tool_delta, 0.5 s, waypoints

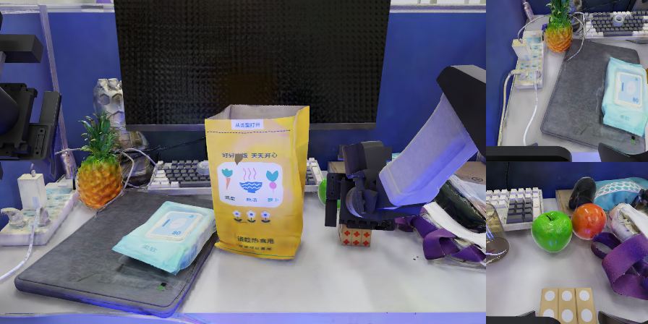R 225 411 751, 14 44 89, 99 -1 -15, 74. L -305 220 543, -1 66 75, 100 1 0, 72. Camera 450, 0 35 94, 100 0 0

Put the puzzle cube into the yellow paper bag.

R503499498501501499439 L500500500500500500501
